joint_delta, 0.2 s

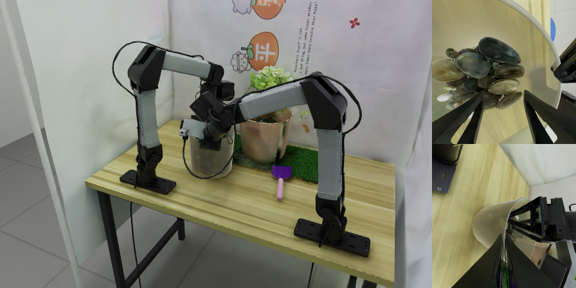R joints 87 99 73 -23 30 -39, 106 136 154, 53 55 -65, 68 18 71, 7. L joints -30 91 71 -84 13 75, 172 169 119, -31 -9 -95, -93 24 28, 63. Camera -784 -325 676, 80 38 -47, 43 -90 0

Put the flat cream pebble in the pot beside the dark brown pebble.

R500500500500500500495 L486498483517498485501
